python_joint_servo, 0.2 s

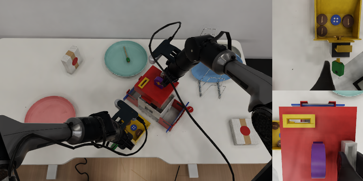R joints 21 106 -76 9 49 -35, 373 -125 209, 17 20 -97, 78 -62 1, 15. L joints -57 103 -48 13 28 -29, 193 42 123, 17 -14 -98, -63 -78 0, 56. Camera -2 1 854, 44 -2 -90, -1 -100 2
right.servo_j([0.375, 1.848, -1.333, 0.160, 0.849, -0.615])
right.gripper.move(0.015)
left.servo_j([-0.995, 1.791, -0.837, 0.229, 0.481, -0.505])
left.gripper.move(0.056)

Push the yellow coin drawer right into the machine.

right.servo_j([0.349, 1.864, -1.288, 0.177, 0.821, -0.656])
right.gripper.move(0.000)
